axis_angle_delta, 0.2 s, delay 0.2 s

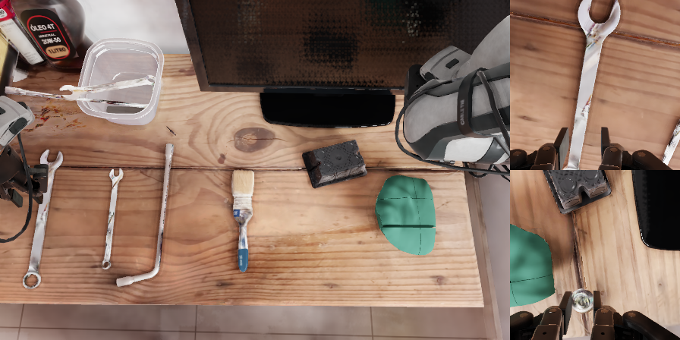R 460 -386 115, -1 -1 -100, 99 -13 0, 24. L 355 374 86, -22 1 -98, 17 -98 -4, 35. Camera 153 -60 884, 31 1 -95, 1 -100 0

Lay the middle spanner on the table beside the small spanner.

right position: 0.0 0.0 0.0; rotation: -0.14 0.50 0.86 0.1; gripper: 0.0
left position: 3.7 -1.4 3.0; rotation: 0.26 -0.18 0.95 17.8; gripper: 3.4
